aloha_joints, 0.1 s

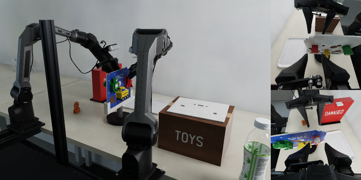R joints 17 108 -87 46 64 -85, 367 -37 221, 7 70 -71, 99 -10 -1, 50. L joints -11 106 -81 -51 65 93, 362 64 217, 8 -72 -68, -100 -10 -1, 44. Camera -507 -614 491, 79 52 -31, 55 -84 0
[-0.192, 1.858, -1.416, -0.887, 1.130, 1.623, 0.44, 0.295, 1.887, -1.513, 0.811, 1.111, -1.478, 0.50]

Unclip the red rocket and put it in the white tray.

[-0.192, 1.858, -1.416, -0.888, 1.130, 1.623, 0.45, 0.309, 1.925, -1.536, 0.817, 1.116, -1.509, 0.50]
